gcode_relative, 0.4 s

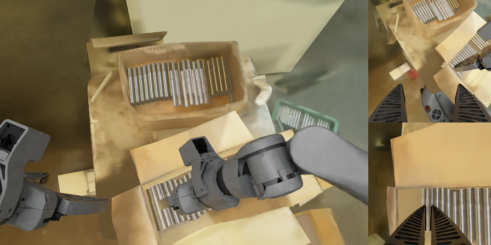R 424 -2 775, -6 47 -88, 22 -85 -47, 10. L 450 160 936, 11 -24 -96, -46 -87 17, 119. Base. Camera 375 -14 1508, 31 -6 -95, -10 -99 3

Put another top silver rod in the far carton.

T1 G91 G1 X-3.4 Y-3.8 Z6.2 A-0.3 B0.0 C0.5 S3.8
